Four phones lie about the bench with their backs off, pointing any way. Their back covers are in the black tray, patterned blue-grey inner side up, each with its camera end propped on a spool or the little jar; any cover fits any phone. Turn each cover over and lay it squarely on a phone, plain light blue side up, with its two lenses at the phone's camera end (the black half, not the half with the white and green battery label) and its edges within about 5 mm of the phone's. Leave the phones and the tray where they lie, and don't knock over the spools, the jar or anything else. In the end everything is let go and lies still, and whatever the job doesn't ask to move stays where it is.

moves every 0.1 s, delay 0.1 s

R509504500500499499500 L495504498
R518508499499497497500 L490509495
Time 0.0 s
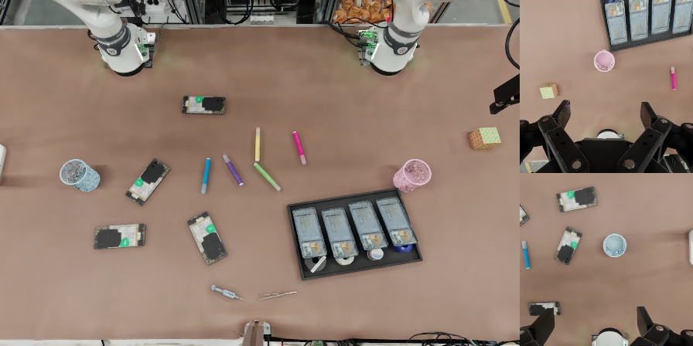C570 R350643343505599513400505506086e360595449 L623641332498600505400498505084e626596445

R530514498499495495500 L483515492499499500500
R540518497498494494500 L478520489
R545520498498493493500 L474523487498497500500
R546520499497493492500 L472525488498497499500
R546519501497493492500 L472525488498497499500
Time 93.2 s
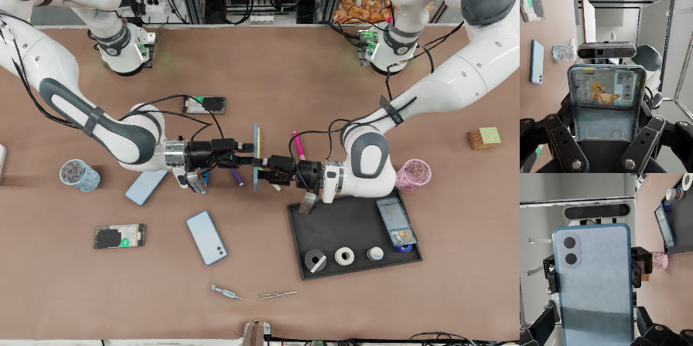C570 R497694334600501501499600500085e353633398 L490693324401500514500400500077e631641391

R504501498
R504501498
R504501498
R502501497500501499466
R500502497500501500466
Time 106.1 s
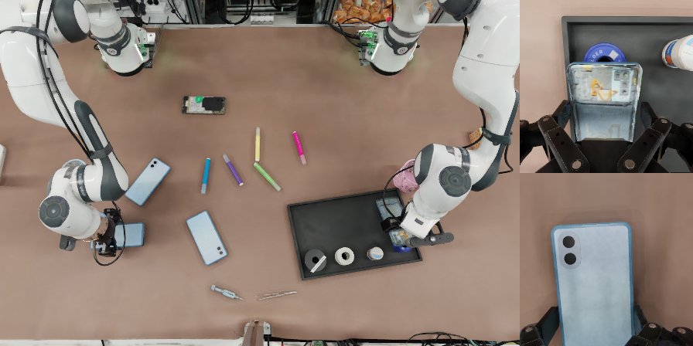C570 R382765290501600499493501600078e371639394 L608759295501599488401499484084e623627399

R500502501 L500502499
L500502499
L500503499
L500504499
L500504499
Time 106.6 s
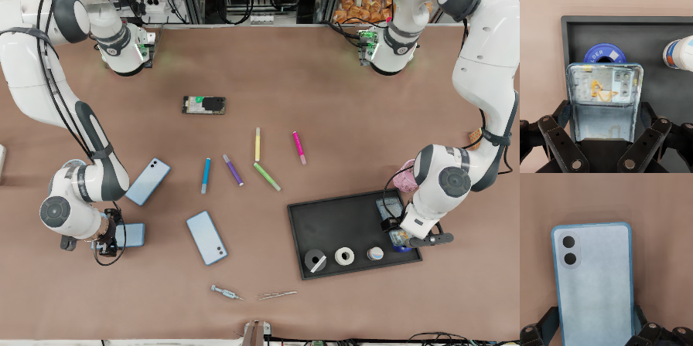C570 R382765290501600499493501600078e371640394 L608759294501599488401499484084e623627399

L500504499
L500504499
L500501500500500500466
L500499500500500500466
L499497500500500500467
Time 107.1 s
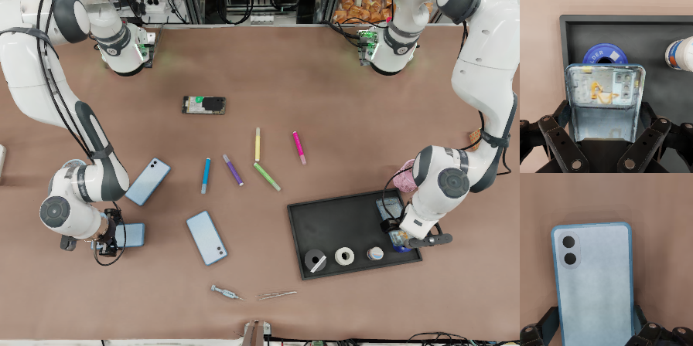C570 R382765290501600499494501600078e371640394 L609761294501599488401499484084e623628398

L499498501500500500473
L499498501500500500473
L499498501500500500473
L499498501
L499498501
L499498501
L499498501
L499498501
L499498501
L499498501
L499498502
L499498502
L499498502
L499498502
L499499502
L500499502
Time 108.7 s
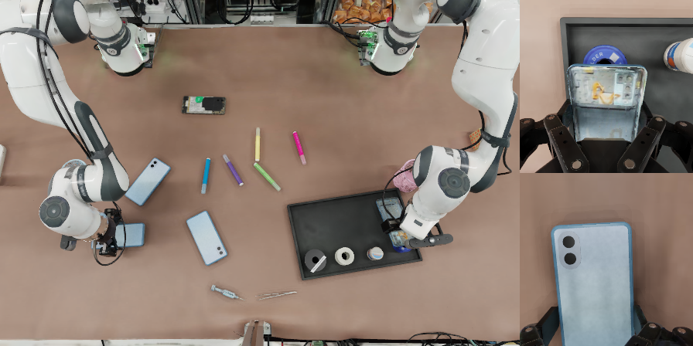C570 R382766291501600499494501600078e370640394 L608760294501599487401499484077e623628398

L500500502
L500500502
L500500503
L501500503
L501500503
L501500503
L501500502
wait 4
R500499500500500500514 L500488500
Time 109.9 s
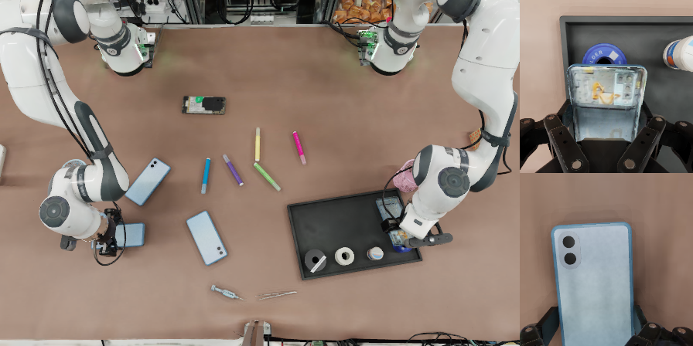C570 R382766291501600499494501600078e370640394 L608760294501599488401499485078e622627399

R500499500500500500508 L500475500
R500499500500500500508 L500461501
R500499500500500500505 L498452502
L497457504
L487460507
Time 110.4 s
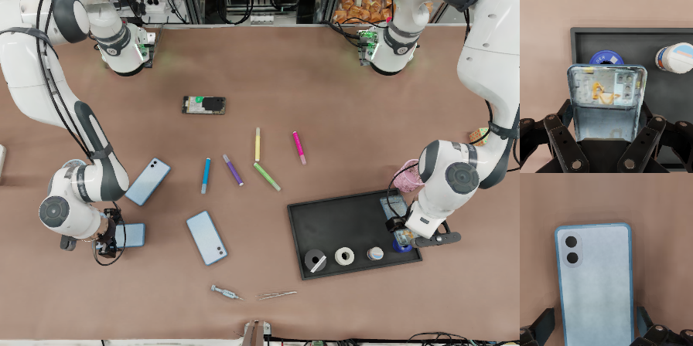C570 R382765291502600499494501600085e370639394 L609749293502599487401500484078e622623402

L479464510
L478474509
R500485501 L473476510502500506490
R500470501 L469477511502500510490
R505457504 L468480511502500513490
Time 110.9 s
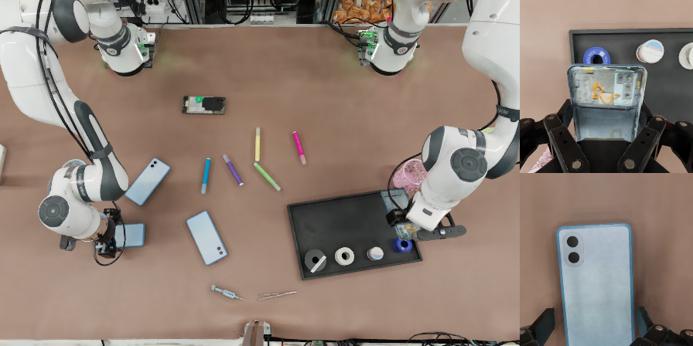C570 R382764290502600498494502600085e370638395 L603736296501599487401500486078e622616409

R510451510501499500500 L469481510502502514490
R513453513 L474484509503502514490
R520457518502494501500 L475484508503502514490
R524462520502489501500 L473483508503503515490
R522471519502488501500 L475485506502503514490
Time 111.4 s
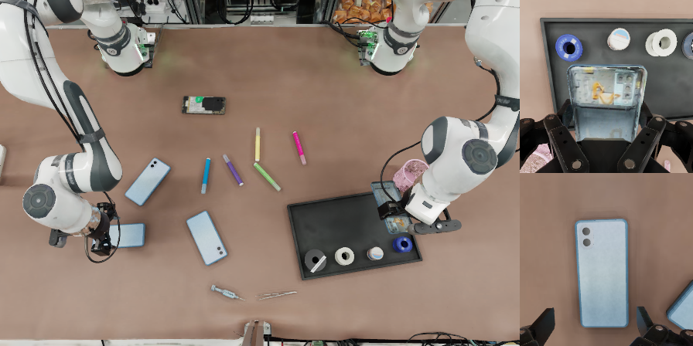C570 R386747291503600497490504599085e371629400 L593730299488599490402486488078e623613412

R524473519501486496500 L471484507502503515490
R525474520501485491500 L468482509502503517490
R517481516501489492500 L474486507501502514490
R518479516500488489500 L473484507501502514490
R522478517500487487500 L470483507501502516490
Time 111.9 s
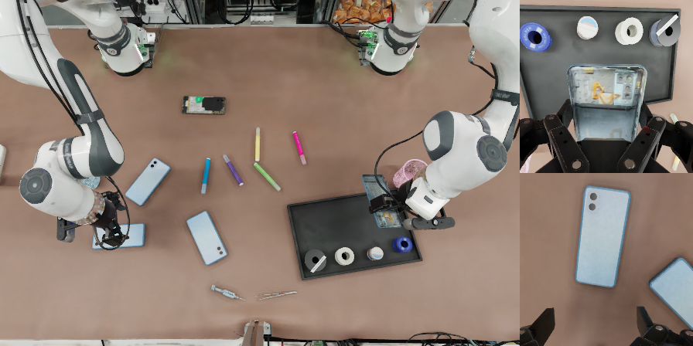C570 R397737296512599497473506596085e370622406 L583725302473596492404472491078e625611414

R529476518499485484500 L464480509502503518490
R532474519497484484500 L462479509502504519490
R533474519496484483500 L461478509501504519490
R534475520495484483500 L461478508501503520490
R534476519494485483500 L461478508501503520490
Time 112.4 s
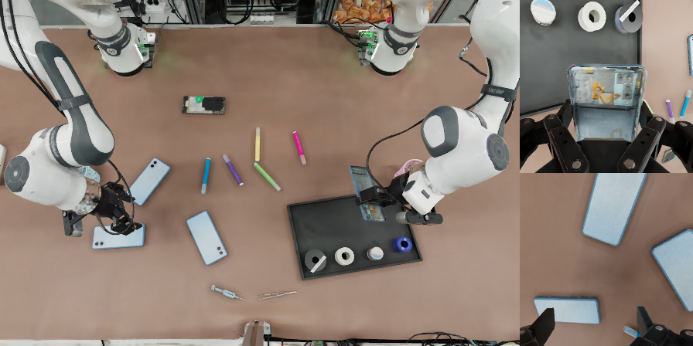C570 R408729302531595499458515589085e366617410 L572720306457590496410457494078e626611415

R534477518493486483500 L462478508501503520490
R534478517492486483500 L462478506501503520490
R534479516491486483500 L461478505500503520490
R535479516491487483500 L460478504500502521490
R535479515490488483500 L460479503500502521490
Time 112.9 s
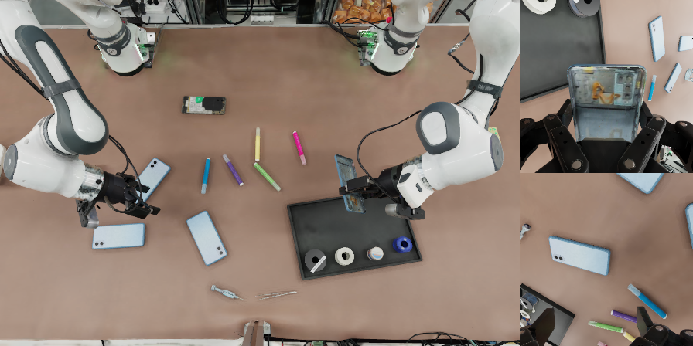C570 R425719310556583500446537575085e362613415 L556713312438578501422438497078e628610415

R535479514489488483500 L460480502500502521490
R535479514489489483500 L460481501501502522490
R536480514488489483500 L459481499501502522490
R536480514488490483500 L459481498500502523490
R537480513487491483500 L458480496500501523490
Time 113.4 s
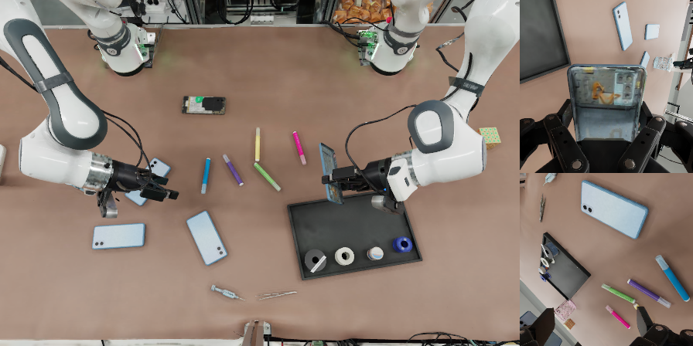C570 R440712317574567500446560559085e360611417 L542708318423564505436423499078e629611414

R537479513487491482500 L458479495500501523490
R537479512486492482500 L459478495500501523490
R538480511486492482500 L459477493500501524490
R539481510486493481500 L459475491500500524490
R541481508486493480500 L459474489500500525490
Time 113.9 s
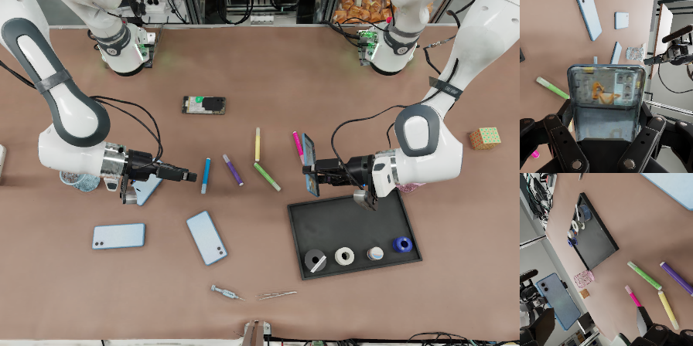C570 R455705324587549500455580539085e359610418 L527705323412547510453412501078e630614410

R542481507485493480500 L459473487500500525490
R543481506485494479500 L459473486500499525490
R543481505485495478500 L459473484501499526490
R543480505486495477500 L459474483501498526490
R544480503485496477500 L458475481501498526490
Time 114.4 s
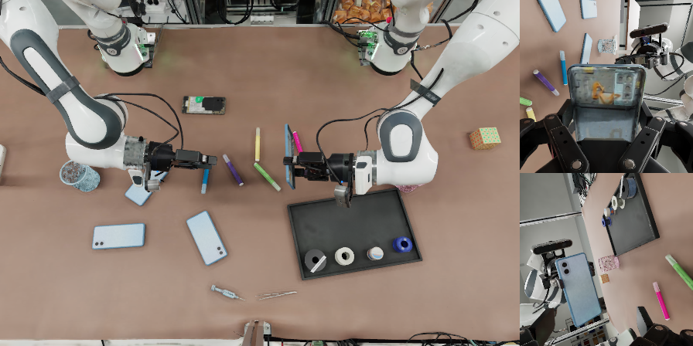C570 R471701331596529499472594517085e358613414 L512701328405528514472404501078e631621404

R542480501486497477500 L459476480500498525490
R531482495490498481500 L469479477500497520490
R528483491494499484500 L473481475500496517490
R526483487497500486500 L477481474501495514490
R527483487498500487500 L479481475501495513490
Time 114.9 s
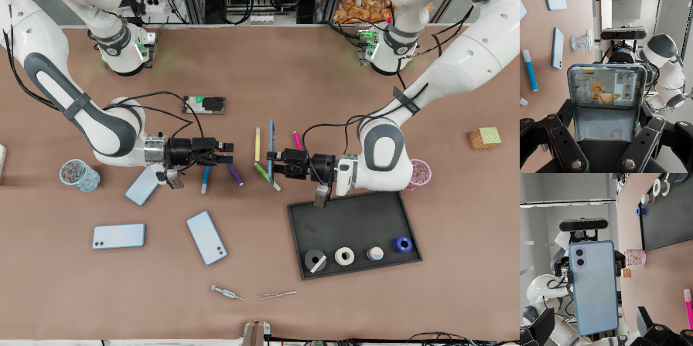C570 R483698336599510501490599501085e356619408 L500698331402510518490401500078e631630397

R524485487499500489500 L483482475500495511490
R522487487500500492500 L485483475500495510490
R519488486500501493500 L487484474500495509490
R517489485500501494500 L489485474500494508490
R516490485500501495500 L489486474500494508490
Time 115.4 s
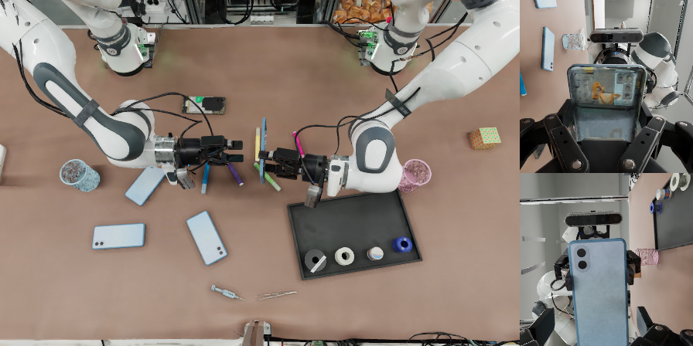C570 R489696337600504502496600499085e357623405 L495697331402506518494400500078e629632395

R512492484501502496500 L492487474501494507490
R510493484501502496500 L493488473501494507490
R508494483501502496500 L494488473501494507490
R507495483501502496500 L495488473501494507490
R507495483501502496500 L495489473501494506490
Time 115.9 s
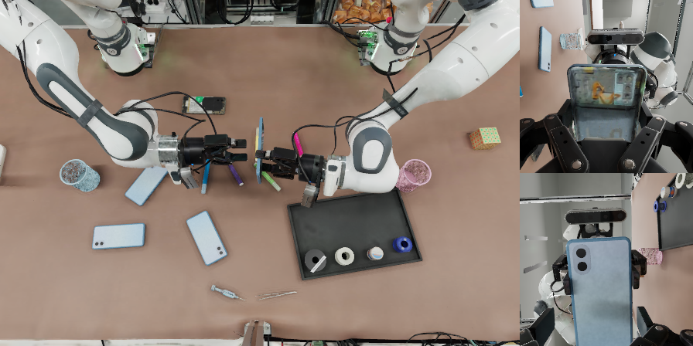C570 R492695337600503502497600499085e359623404 L493696331402505519495400501078e628633395

R508495484501502497500 L495489473501494506490
R507496486501502497500 L495489473501494506490
R506498490 L495489474501494506490
R505499493 L496491477500494505490
R504499494 L496493480500495505490
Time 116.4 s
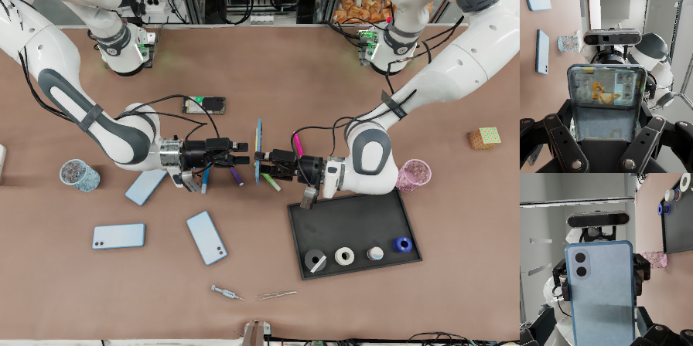C570 R494694335600501501499600500085e359625403 L492695330402504518496400500078e627634394

R503498494 L496493481500495504490
R503498495 L496494484500496504490
R503498495 L496496489500498502490
R503499495 L497497493
R503499496 L497497495
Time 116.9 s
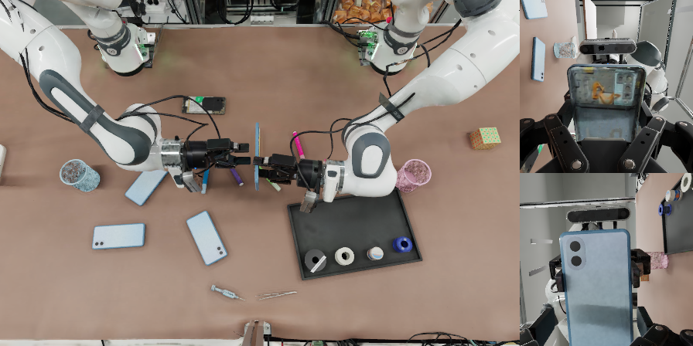C570 R494694334600500501500600500085e359626402 L491694326401501515499400500078e627636393

R503499497 L498498496
R503500498 L498498496
R502500498 L499498495
R501500498 L499498495
L500498495
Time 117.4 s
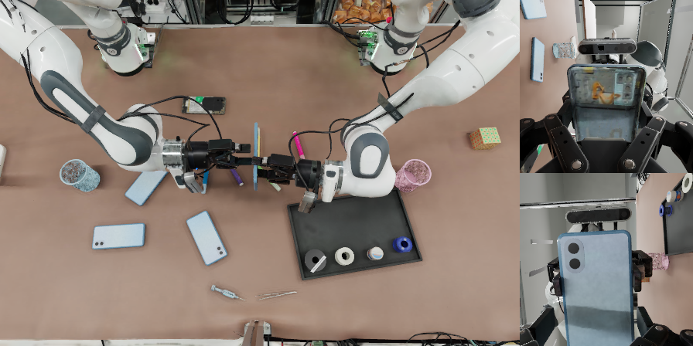C570 R495694334600500500500600500085e360626402 L490694326401500515500400500078e627637393

L500499495
L500499496
L500499498
hold
hold
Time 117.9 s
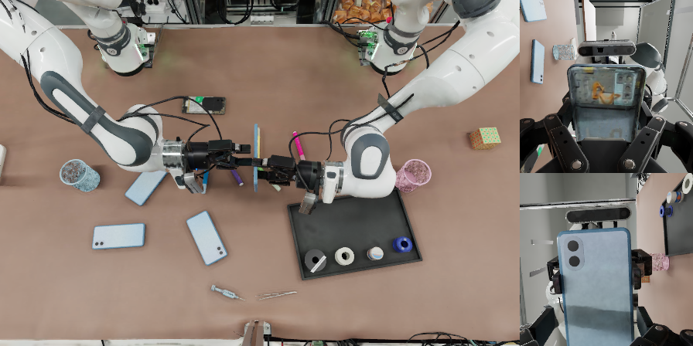C570 R496694333600500500500600500085e360627402 L490694324401500514500400500078e626637393

hold
hold
R501500500
hold
hold
R501501500
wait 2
R501500500
R502500500
R502500500
R502500500
hold
R501500500
R501500500
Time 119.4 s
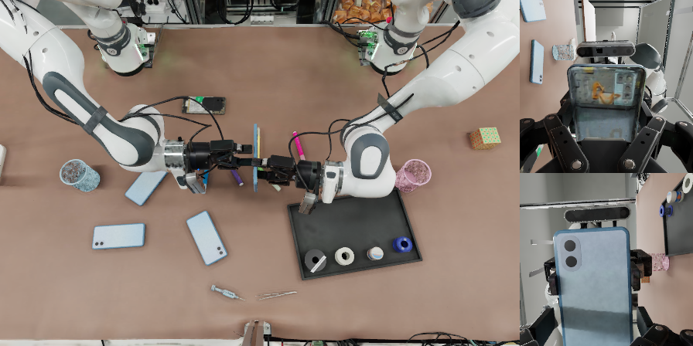C570 R496694333600500500500600500085e360627401 L490693324401500514500400500078e626637393

R502500500
hold
hold
R502500500
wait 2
R502500500
R503500500
R503500500
R504500500
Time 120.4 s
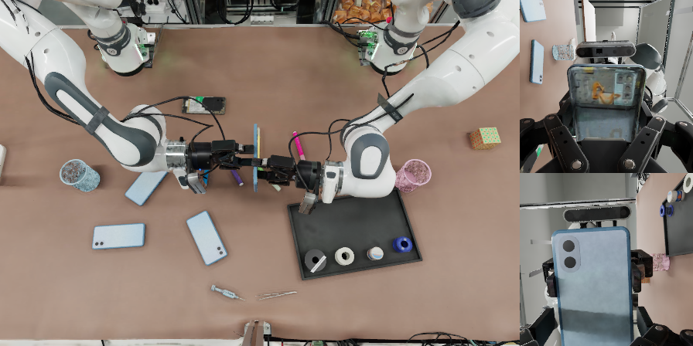C570 R498694333600500500500600500085e361627401 L490693324401500514500400500078e626637393

R503500500
R503500500
R501500500500500500466
R499500500500500500466
R498500500500500500467
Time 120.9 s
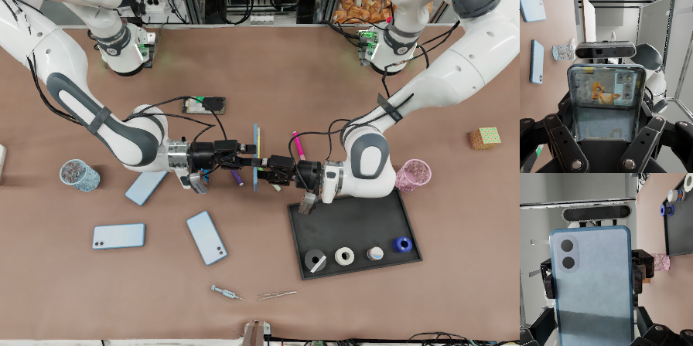C570 R499694333600500500500600500081e362628401 L490694324401500514500400500078e626637393

R498500500500499500474
R498500501500499500474
R498500501500499500474
R498500501
R498500501
R498500501
R498500501
R498500501
R498500501
R498500501
R498500501
R498500501
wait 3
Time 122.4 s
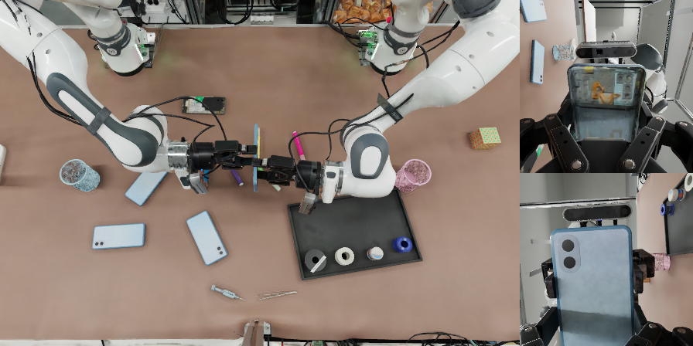C570 R499694333600500501500600500078e362628401 L490694324401500514500400500077e626637393

hold
L501500500500500501514
L501500500500500501507
L501500500500500501507
L502500500500500500505
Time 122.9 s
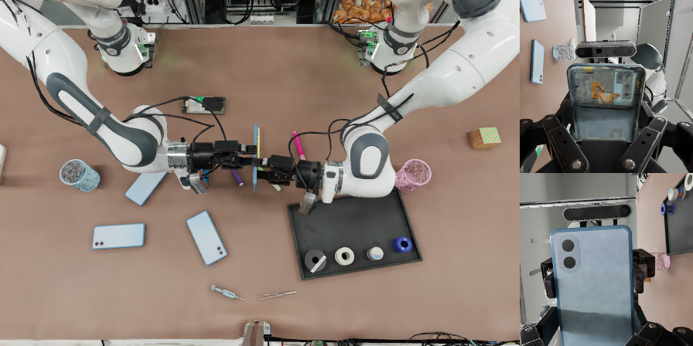C570 R498694333600500501500600500078e361628401 L490693325401500514500400500082e627637393

R501498502 L509501499
R503498503 L516501499
R493499504498500501490 L526501500
R484499504497500502490 L533501501
R474503513492499508490 L538501503
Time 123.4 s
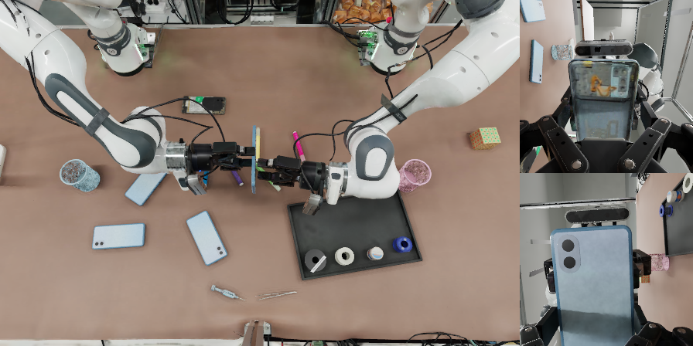C570 R497695332600500500500600500078e361627401 L494693324401498513501400499084e629637393

R467507523487499514490 L539502504
R466510534482498519490 L536502506499501497500
R467513542479497522490 L533503507499501497500
R468517546478496524490 L526504507498501496500
R469520547477496525490 L522505507498501496500
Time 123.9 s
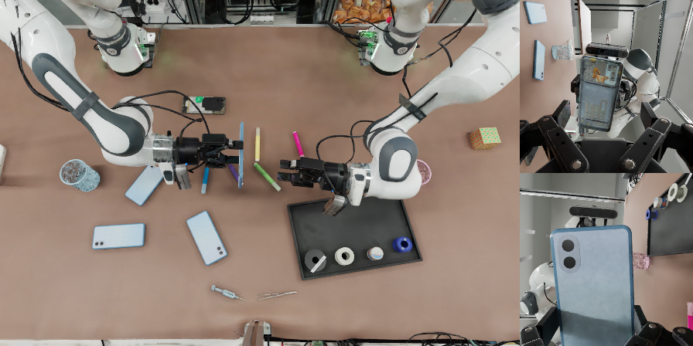C570 R488697338599514502487598486078e359619409 L507692323401496512503400498084e636634395

R469522546477495525490 L514505507498502496500
R468522544477494525490 L509505506498502496500
R468522543478493524490 L505505506498502496500
R468522541478492524490 L504506505498502496500
R468522541478491524490 L504506505498502496500
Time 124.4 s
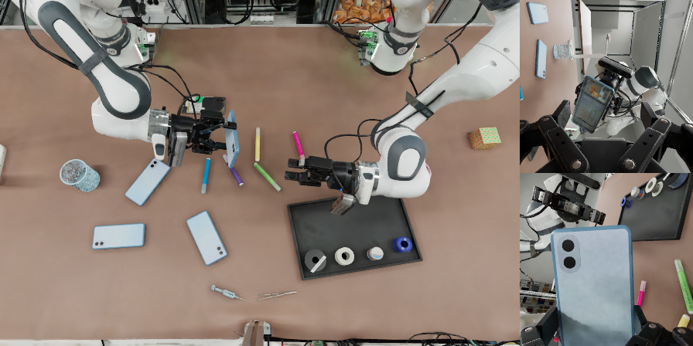C570 R479705353592540503464585463078e365605426 L511692323401497512503400498084e639632397

R468522540479490523490 L505505504498502496500
R468521540479489523490 L505505504498502496500
R469521539479488523490 L504505504498502496500
R470521538480488523490 L504505504498502496500
R471520537480487523490 L504505504498502496500
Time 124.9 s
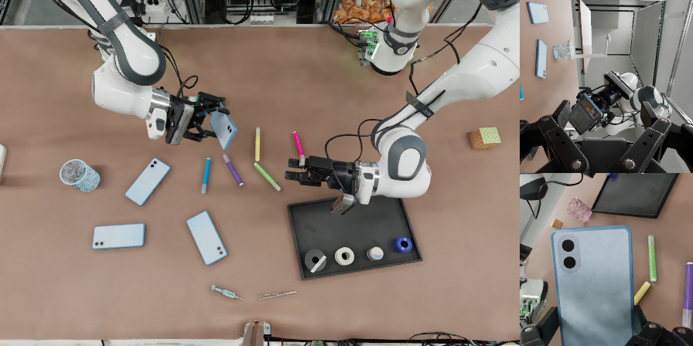C570 R470713367578563505451565441078e372598443 L512692323401497512503400498084e639632397

R471520537481486523490 L503505504498502496500
R471520536481485523490 L501505504499502497500
R471520535483484522490 L499504503
R472520535484484522490 L498503502
R472519534485485522490 L497502501
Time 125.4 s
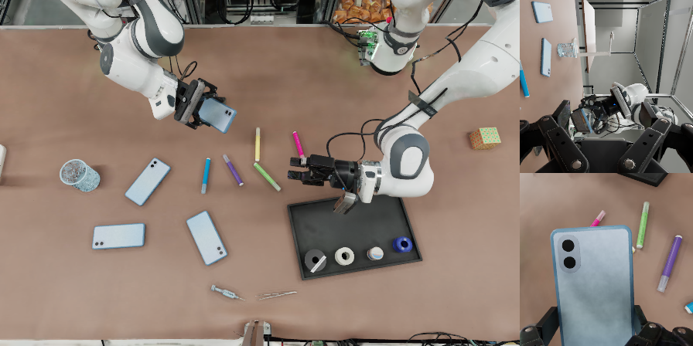C570 R462722382558582506452539421078e378596458 L513693324401500514500400500084e639630398

R473519533486485522490 L498501500
R473519532487484522490 L498500499
R473520531487484522490 L499500498
R474520530488483521490 L500499498
R474521529489483521490 L500499497
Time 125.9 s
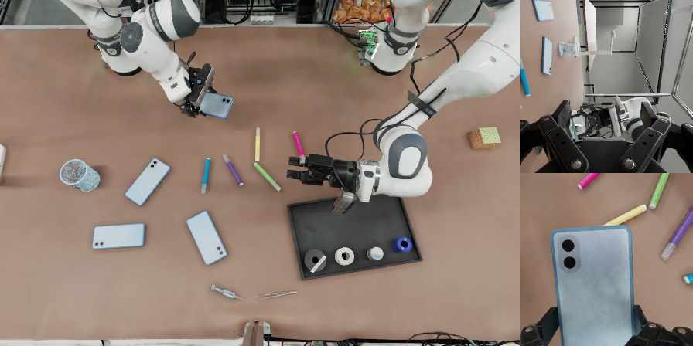C570 R454731396533594507465519408078e383596469 L512694325401500514500400500084e638630398

R475522527490482521490 L500499497
R475523526491482520490 L500499497
R476525523492482518490 L500499497
R476526522493481516490 L499498498
R478529520494486511490 L499499498
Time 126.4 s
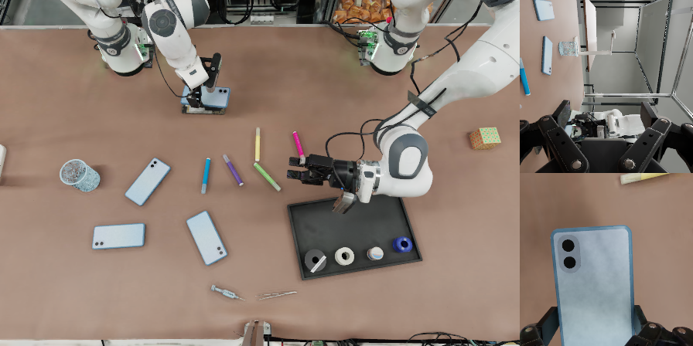C570 R447741409508600505485507401078e387598476 L513694325401500514500400499084e638630398

R481530516495491506490
R487522509496495503490
R491522507497497500490
R497520506
R500520506
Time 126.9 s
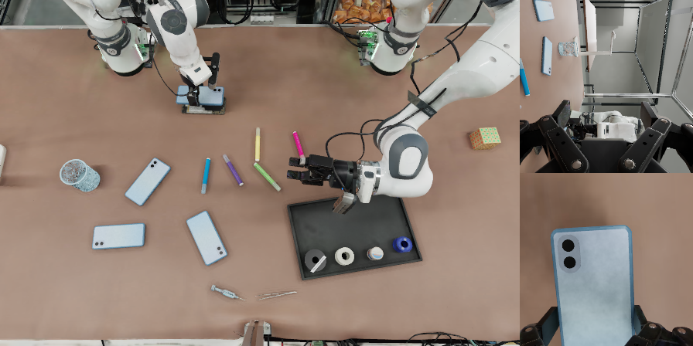C570 R440750415498600502494502400078e390599477 L513694325401500514500400499084e638630398

R503515506
R505512504501500497490
R507509502500500497490
R508509501500500496490
R509508500500499496490
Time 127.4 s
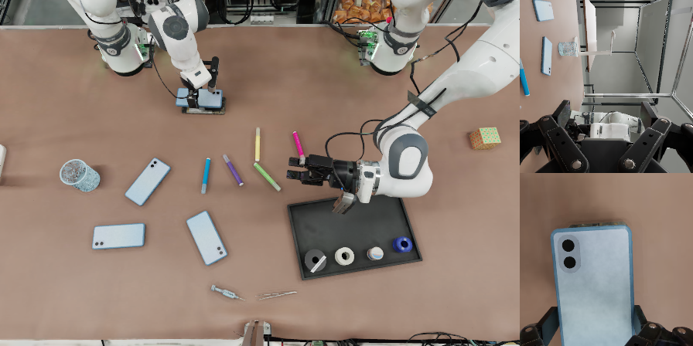C570 R438757418497600502494501400078e394600472 L512694325401500514500400500084e638630398

R509505498499498496490
R508502495498498497490
R508500493498498497490
R508500493498498497490
R508500493498498497490
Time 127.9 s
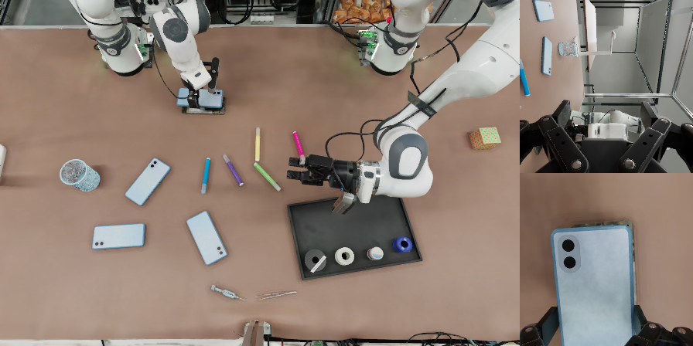C570 R438759419498600503493503400078e396601470 L512694325401500514500400500084e638630398

R508500493498498497490
R506501493498498498490e510505510
R503502494e510505510
R501503495
R500503498
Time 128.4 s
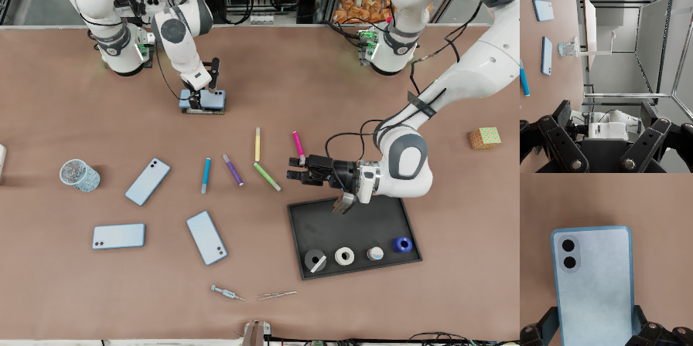C570 R440759418501600502495502400078e397601471 L512694325401500514500400499084e638630398

R500503500
R499503501
R499503501
R499502500
R500502500
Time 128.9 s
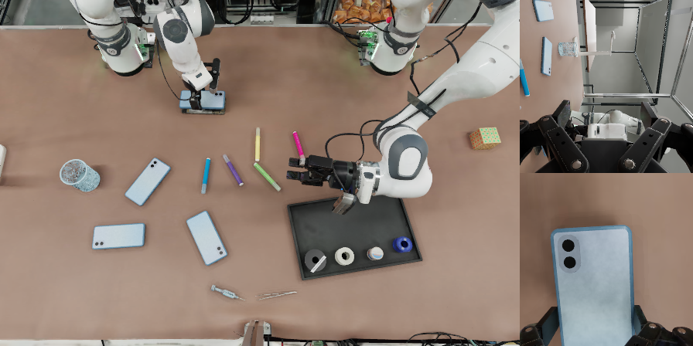C570 R440760418500600501495501400078e399603473 L512694324401500514500400499084e638630398

R500502499
hold
hold
hold
hold
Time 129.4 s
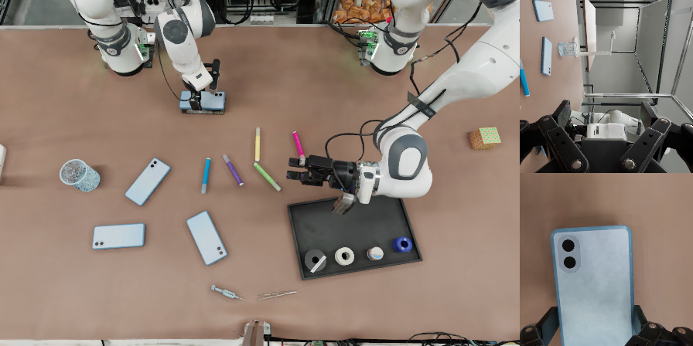C570 R440761417500600501495501400078e400603473 L512694324401500514500400499084e638630398

hold
R500502499
R500505497502500501490
R500507497
R500508497
R500506498
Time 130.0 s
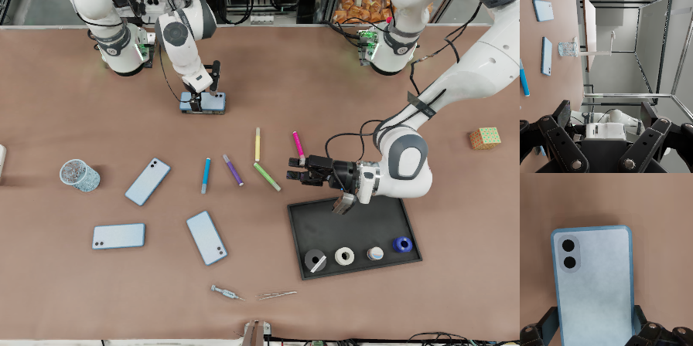C570 R440762417500600502495502400078e401604472 L512694324401500514500400499084e638630398

R500504500
R501503501
R501502502
R501501502
R501501501
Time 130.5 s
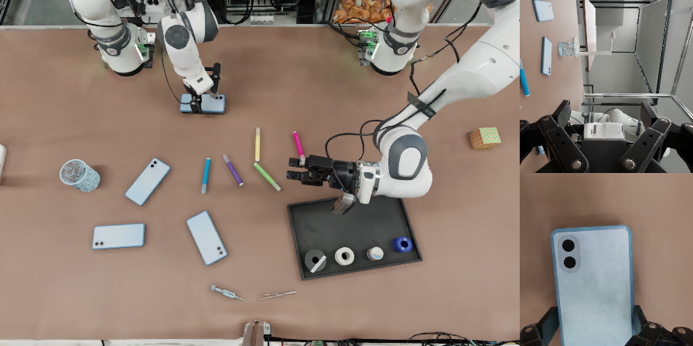C570 R440764416499600502495502400078e404605473 L512694324401500514500400499084e638630398

hold
R501501501
hold
R501502501
R501502501
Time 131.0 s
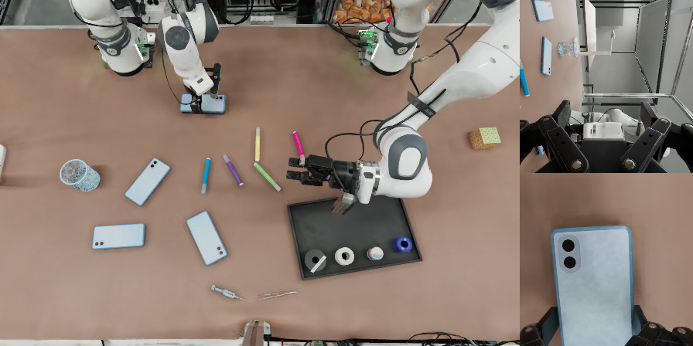C570 R440764416500600502495502400078e404606473 L512694324401500514500400499084e638630398

R500502501
R500502500
hold
R500502500
hold
